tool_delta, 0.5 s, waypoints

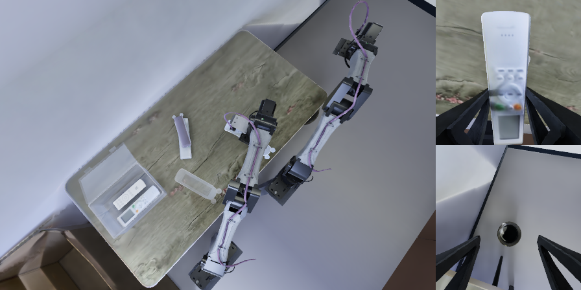R 610 873 689, 31 76 57, 88 1 -48, 88. L 128 905 301, -15 97 20, 45 -11 89, 52. Camera 990, 0 96 27, 100 0 0

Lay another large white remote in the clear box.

R500500500500500500499 L503503494498501499487
